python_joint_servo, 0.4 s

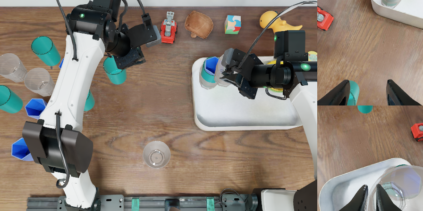R joints 1 88 75 -53 -41 -63, 346 -140 233, 31 64 -70, 93 -34 10, 11. L joints -13 111 113 -73 24 55, 409 98 243, 20 -45 -87, -94 -35 -4, 38. Camera 35 51 906, 32 -1 -95, -1 -100 1
right.servo_j([0.009, 1.540, 1.313, -0.930, -0.709, -1.107])
right.gripper.move(0.011)
left.servo_j([-0.220, 1.943, 1.968, -1.278, 0.414, 0.961])
left.gripper.move(0.038)

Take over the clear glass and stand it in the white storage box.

right.servo_j([-0.129, 1.684, 1.506, -1.073, -0.721, -1.239])
right.gripper.move(0.000)
left.servo_j([-0.110, 2.041, 1.985, -1.275, 0.410, 1.040])
